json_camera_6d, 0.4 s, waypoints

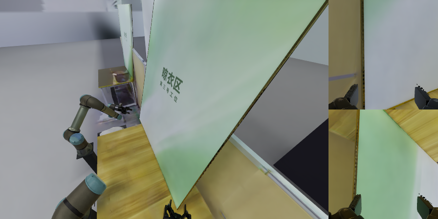R 77 541 676, 14 -18 97, -95 -30 8, 80. L -466 30 1634, 96 26 -3, -16 51 -85, 80. Camera 1195, 0 -78 -62
{"right": {"position": [0.077, 0.541, 0.676], "rotation": [-0.277, 0.938, 0.209, -0.951, -0.299, 0.083], "gripper": 0.080}, "left": {"position": [-0.466, 0.030, 1.634], "rotation": [0.208, -0.821, -0.532, -0.163, 0.507, -0.846], "gripper": 0.080}}

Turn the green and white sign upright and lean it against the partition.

{"done": true}
